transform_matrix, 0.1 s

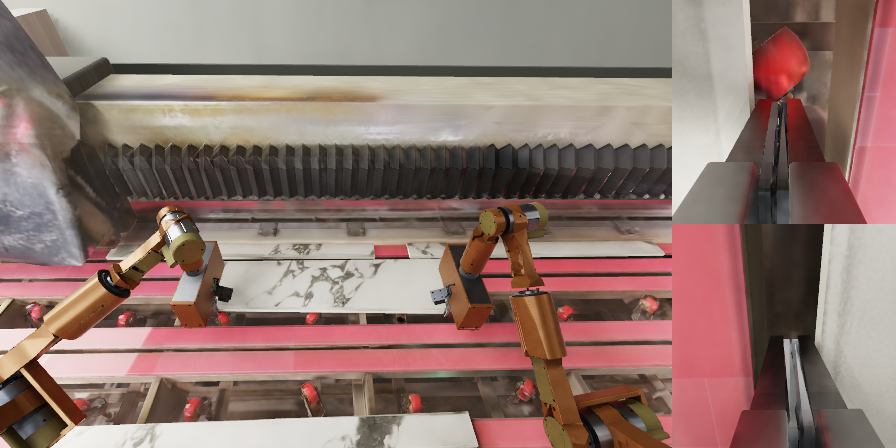R 653 -272 15, 1 0 -100, 100 0 1, 0. L 660 263 15, 2 1 -100, -100 -1 -2, 0. Base. Camera 253 -2 651, 74 -2 -67, -1 -100 1
right matrix: 0.000 1.000 0.010 0.653 1.000 0.000 0.003 -0.272 0.003 0.010 -1.000 0.015; gripper: 0.000
left matrix: 0.006 -1.000 0.022 0.660 -1.000 -0.006 0.012 0.263 -0.012 -0.022 -1.000 0.015; gripper: 0.000
base: 0.000 0.000 0.000

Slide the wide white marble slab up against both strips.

right matrix: 0.000 1.000 0.011 0.656 1.000 0.000 0.004 -0.271 0.004 0.011 -1.000 0.015
left matrix: 0.008 -1.000 0.023 0.663 -1.000 -0.007 0.012 0.263 -0.012 -0.023 -1.000 0.016
